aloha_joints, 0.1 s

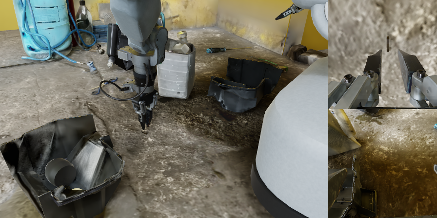R joints -129 58 68 112 39 -7 -25, 260 -460 287, 79 13 -61, 15 -99 -2, 101. L joints 14 -57 67 -73 -125 26 -46, 401 163 32, 3 0 -100, 3 -100 0, 20. Camera -142 735 527, 55 -68 -48, -77 -64 0
[0.242, -0.989, 1.172, -1.280, -2.182, 0.454, -0.811, 0.19, -2.260, 1.006, 1.186, 1.947, 0.674, -0.116, -0.441, 1.00]

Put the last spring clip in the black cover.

[0.250, -1.012, 1.173, -1.231, -2.193, 0.474, -0.799, 0.21, -2.260, 1.006, 1.186, 1.947, 0.674, -0.116, -0.441, 1.00]
